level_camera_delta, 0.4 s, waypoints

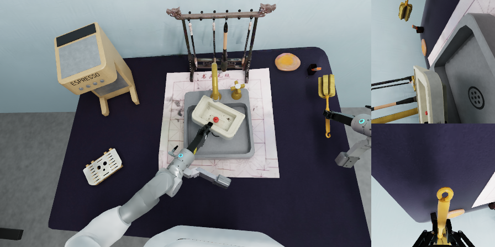R 408 760 290, -12 80 59, -97 -23 11, 12. L -27 740 251, 52 34 78, -18 94 -29, 23. Camera 860, -15 93 34, 99 16 0

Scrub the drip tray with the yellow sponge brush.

R533549470497489480488 L500500500500500500477
